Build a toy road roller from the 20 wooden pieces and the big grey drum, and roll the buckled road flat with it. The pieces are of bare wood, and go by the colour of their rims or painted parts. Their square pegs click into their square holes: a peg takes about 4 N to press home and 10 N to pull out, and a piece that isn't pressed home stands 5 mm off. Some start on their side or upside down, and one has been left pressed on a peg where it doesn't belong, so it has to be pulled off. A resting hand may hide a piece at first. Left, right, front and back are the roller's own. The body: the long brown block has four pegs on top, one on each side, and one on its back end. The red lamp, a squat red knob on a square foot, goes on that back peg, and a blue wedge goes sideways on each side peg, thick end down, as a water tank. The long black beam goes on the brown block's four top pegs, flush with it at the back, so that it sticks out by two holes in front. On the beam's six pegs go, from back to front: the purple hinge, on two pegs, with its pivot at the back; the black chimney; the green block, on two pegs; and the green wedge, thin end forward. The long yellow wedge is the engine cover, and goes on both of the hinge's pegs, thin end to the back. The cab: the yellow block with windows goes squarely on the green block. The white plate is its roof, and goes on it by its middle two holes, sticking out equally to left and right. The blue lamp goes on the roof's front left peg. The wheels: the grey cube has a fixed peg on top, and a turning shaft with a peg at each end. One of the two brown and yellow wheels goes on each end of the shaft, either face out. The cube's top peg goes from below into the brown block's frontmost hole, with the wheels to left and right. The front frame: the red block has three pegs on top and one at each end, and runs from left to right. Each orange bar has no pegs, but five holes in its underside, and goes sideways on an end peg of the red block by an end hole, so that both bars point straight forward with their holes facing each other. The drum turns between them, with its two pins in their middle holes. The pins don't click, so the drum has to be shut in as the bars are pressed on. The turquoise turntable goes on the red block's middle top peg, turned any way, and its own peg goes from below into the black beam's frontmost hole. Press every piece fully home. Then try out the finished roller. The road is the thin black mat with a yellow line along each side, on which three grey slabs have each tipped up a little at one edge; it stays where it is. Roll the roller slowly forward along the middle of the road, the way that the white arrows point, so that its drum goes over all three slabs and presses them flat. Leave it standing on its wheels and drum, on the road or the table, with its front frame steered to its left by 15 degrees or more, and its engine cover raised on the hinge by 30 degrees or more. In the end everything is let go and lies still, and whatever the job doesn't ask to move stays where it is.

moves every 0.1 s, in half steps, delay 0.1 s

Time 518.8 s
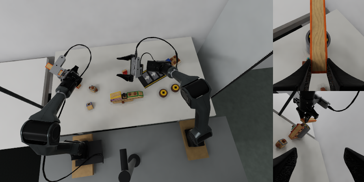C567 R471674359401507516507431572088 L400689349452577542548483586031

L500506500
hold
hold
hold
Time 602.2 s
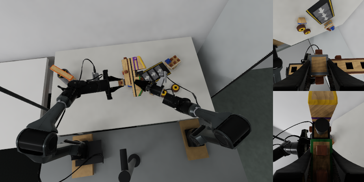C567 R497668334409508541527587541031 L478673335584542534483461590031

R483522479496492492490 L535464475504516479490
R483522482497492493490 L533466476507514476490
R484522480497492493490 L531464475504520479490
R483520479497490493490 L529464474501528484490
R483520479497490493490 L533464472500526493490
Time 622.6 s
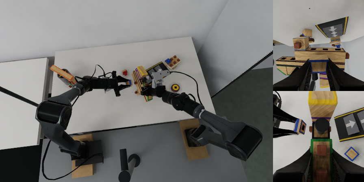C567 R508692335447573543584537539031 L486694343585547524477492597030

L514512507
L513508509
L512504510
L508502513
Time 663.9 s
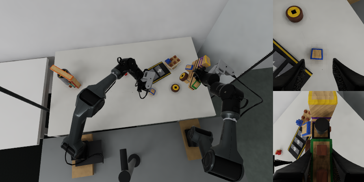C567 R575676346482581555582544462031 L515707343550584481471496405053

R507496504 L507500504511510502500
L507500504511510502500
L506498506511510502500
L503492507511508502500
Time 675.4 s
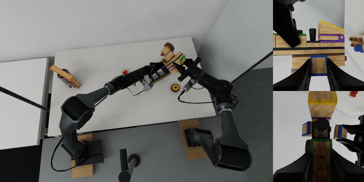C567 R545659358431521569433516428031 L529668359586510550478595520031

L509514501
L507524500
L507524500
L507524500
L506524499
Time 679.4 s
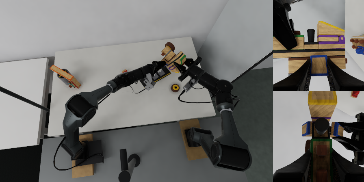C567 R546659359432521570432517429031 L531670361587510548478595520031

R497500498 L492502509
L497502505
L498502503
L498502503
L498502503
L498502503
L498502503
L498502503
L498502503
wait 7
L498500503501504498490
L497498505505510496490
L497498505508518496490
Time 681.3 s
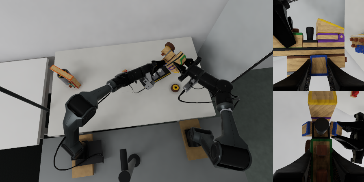C567 R546659359432521570432516429031 L531670362587510548478595520031

L497498505513524494490
L496498502513526494490
L496496502513524494490
L497496501509518497490
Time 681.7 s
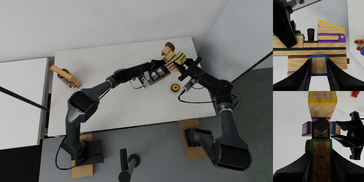C567 R546659359432521570432517429031 L531670363593504535485595529030

L498496499507514497490
R482502483496492502490 L498492503504506498490
R465504470494484506490 L497488508504500498490
R449506457493476507490 L498484511
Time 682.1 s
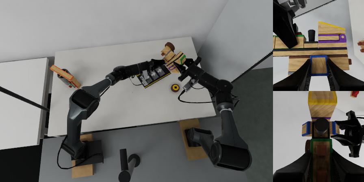C567 R546659359431521570432516429031 L531670364595502530488594532031

R435508445490470508490 L497482515502494497490
R442508450490472508490 L499484512505492496490
R444506451492472509490 L501484506511490495490
R444506451492474509490 L499484509509496494490
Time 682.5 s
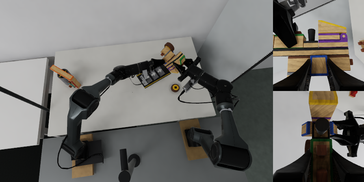C567 R545659358431521569433516428031 L531670364595502530488594533031

R444508451490474508490 L497484512503504492490
R444508451489474509490 L497484512498504499490
R442508450489474509490 L497482512492502504490
R442506450489472509490 L497484508494492508490
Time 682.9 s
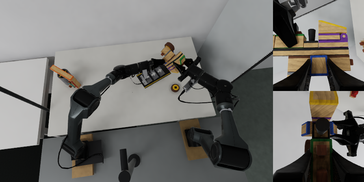C567 R545659358431521569433517428031 L531670364596501528490594533031

R442506450489472509490 L501482506497484508490
R442506450492472509490 L501484506501482498490
R442506450494472506490 L499484504503484488490
R456504461496478502490 L499486504504490491490
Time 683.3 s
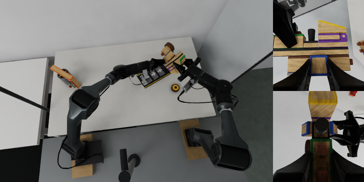C567 R545659358431521570432515428031 L531670364595502531487594532031

R471502471498484503490 L498490506502494494490
R469502470495484504490 L498488506
R478500478498488503490 L498490503501498498490
R486500486499494502490 L499494502500500500490
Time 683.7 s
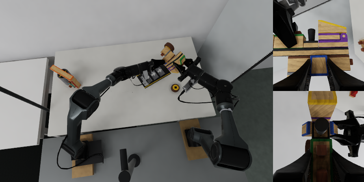C567 R545659358431521569432516428031 L531670364595501532488594532031

R492498490500496500490 L500494500
R492498490 L500494500
R497498493500498500490 L500494500500502500490
R502498497500500500490 L501496498
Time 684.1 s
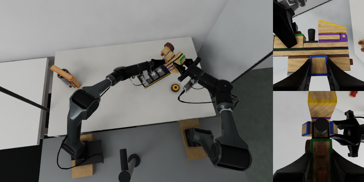C567 R545659358431521569432516428031 L531670364595501532488594532031

R506496502501502498490 L499496497
R509496504501504498490 L499498497500502500490
R514494507502506497490 L501500496500504500490
R516494508504508498490 L501498496
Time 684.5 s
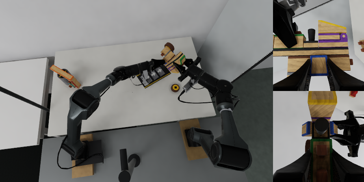C567 R545659358431521569432516428031 L531670364595502531488594532031

R514494507504506498490 L499498494
R513494509502506497490 L499498494
R512494508502506497490 L499500494
R512494508504506498490 L499498494
R514494507504506498490 L499498494
R514494507504506498490 L501498496
R512494508504506498490 L501500496
R512496508502506497490 L501498496
R512496508502504497490
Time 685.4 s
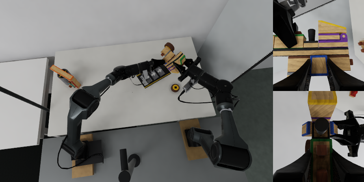C567 R545659358431521569432515428031 L531670364595502530488594532031

R510496507502504497490
R510496507
R510496507
R507498504 L503500495
R502502501500502500490 L504500493
R499504502 L506500494
R496504499499500502490 L506498494
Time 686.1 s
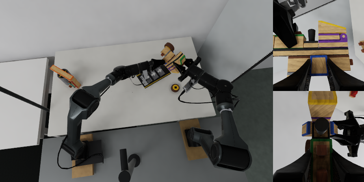C567 R545659358431521569433516428031 L531670364595501530489594532031

R497504501 L506498494
R497504501 L506498494
R497504501 L506498494501500498519
R497504501 L506498494501500498519
R498504499 L506498494500500500516
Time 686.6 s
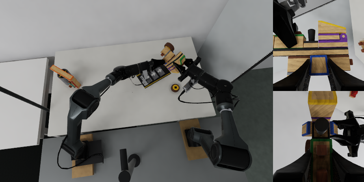C567 R545659358431521570432517428031 L531670364595501531488594532040

R497504498 L508494491
R495504497 L508492491
R495504497 L509492489
R495504497 L508492491
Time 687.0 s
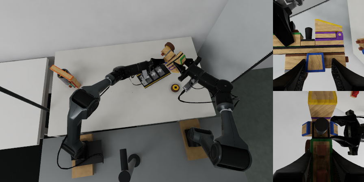C567 R546659359432521570432517429031 L530671365595502532487594532049

R495504497 L479494488
R497502498 L448496485
L427496480
L416496478
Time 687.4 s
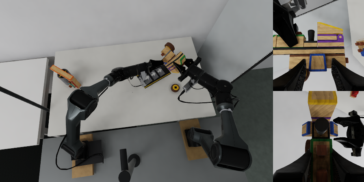C567 R546659358432521570432516429031 L527671362595502531488595530049

R491472499500496500490 L443498484
R487442498503494499490 L471500490
R484420499506494499490 L493504493
R475414491511490498490 L496506495
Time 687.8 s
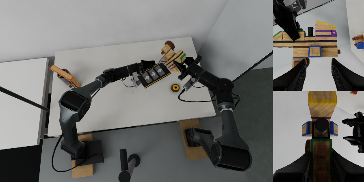C567 R545653359431520569433516428031 L518669361595501532489594531049

R467416485512488496490 L498506496
R465420484513488494490 L498506496
R464422481515488495490 L497506498
R463424480519488496490 L497506501
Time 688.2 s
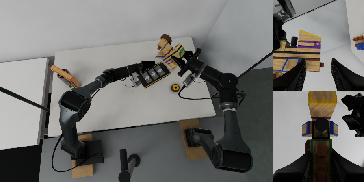C567 R539641356426516565439521424031 L518669360595501531489594532049

R463426480521490497490 L499504502
R462426477521490497490 L492504523494490498500
R465424477523490498490 L485504548489480498500
R468426476523492498490 L479504565485474497500
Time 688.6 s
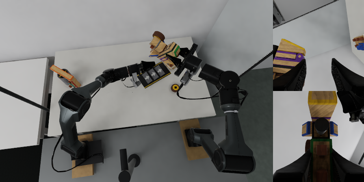C567 R530630351419511557448530420031 L518669360595501532489594532049

R483450489517498499490 L470506581480466494500
R499470502510504499490 L467508591475462491500
R510484514506508499490 L474510572478470493500
R514486519504510501490 L470510571477470492500
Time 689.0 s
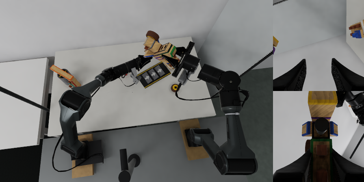C567 R525624346415508552454535419031 L513670371588502547487597521049

R514488519504510501490 L462510576475468491500
R515488522504510501490 L470506559481476492500
R514490519504510501490 L466508562479474491500
R512492518503510499490 L461510566476470489500
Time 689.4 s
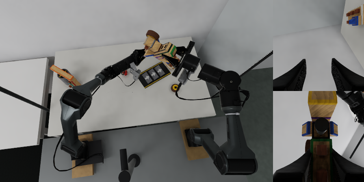C567 R525623347415507552453536419031 L508672381580505560488599508049

R510498514502508501490 L454514573471466486500
R506500509 L449516574471464483500
R501502503 L450518568471466483500
L452518562469466482500
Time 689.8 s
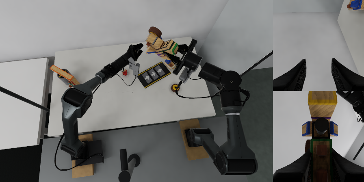C567 R527622349417507556450537422031 L500676393566511574496599489049

L464520551469470482507
L475520541468472479507
L486522532468476479507
L495522526467478478500
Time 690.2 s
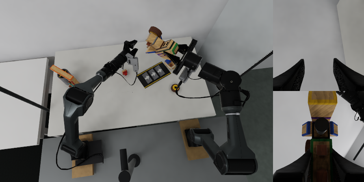C567 R527622349418507556450537422031 L493681400554519582508596473056

L514524512467482478505
L529524503465484477500
L545526489465488477506
L556526480465490477505
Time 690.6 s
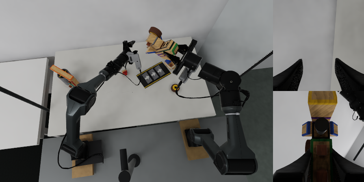C567 R527623349418507556450537422031 L493689402544533583526584453063

L569526469467494478506
L577524462467498478500
L566512469477500485500
L565506466480502487500
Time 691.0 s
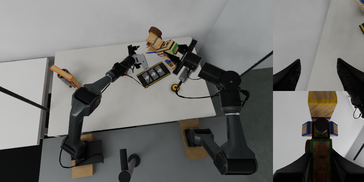C567 R527622349418507556450537422031 L503697397545545577539568438069

L567504460482504488500
L573506455482506488500
L577508448479506488500
L580506445479508488500
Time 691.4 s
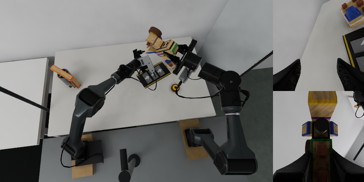C567 R527622349418507556450537422031 L511701391547551572543557430069

L579506442478508490500
L559498458487506494500
L556498455487506494500
L559498450486508493500
